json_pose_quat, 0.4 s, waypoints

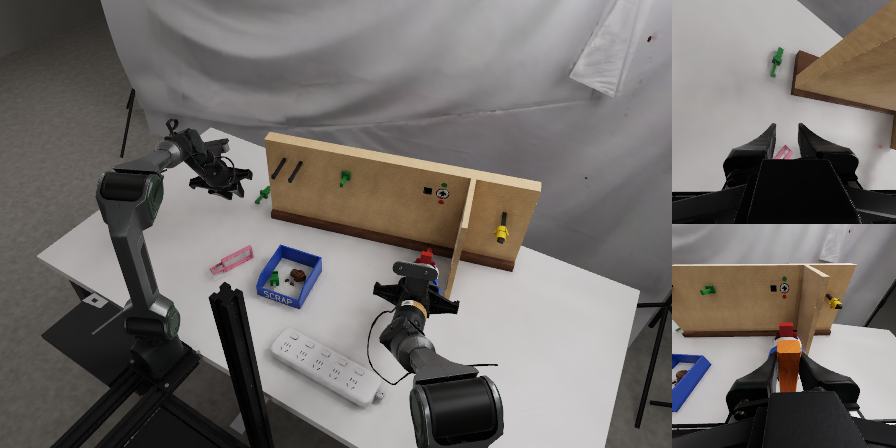R 347 -122 192, 90 23 -38, 25 -97 1, 26. L 391 414 150, 42 -14 -90, 37 -87 31, 29. Camera -314 -331 1018, 60 38 -70, 53 -85 0
{"right": {"position": [0.347, -0.122, 0.192], "rotation": [0.068, -0.823, -0.106, -0.554], "gripper": 0.026}, "left": {"position": [0.391, 0.414, 0.150], "rotation": [0.118, 0.948, 0.221, 0.194], "gripper": 0.029}}

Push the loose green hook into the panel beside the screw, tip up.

{"right": {"rotation": [0.068, -0.822, -0.106, -0.555], "gripper": 0.000}, "left": {"position": [0.473, 0.469, 0.090], "rotation": [0.043, 0.955, -0.016, 0.294]}}
